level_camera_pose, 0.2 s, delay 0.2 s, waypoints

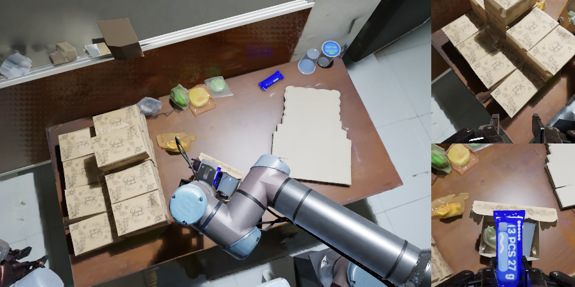R -26 927 148, 9 96 25, 94 0 -35, 31. L -453 842 -36, 13 96 27, 91 0 -42, 45. Camera 1146, 0 95 30, 100 0 0
R494732287509596525594500465031 L387710241513596527591500458045

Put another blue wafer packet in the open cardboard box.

R493742286509596526594500466031 L387710241513596526590500457045
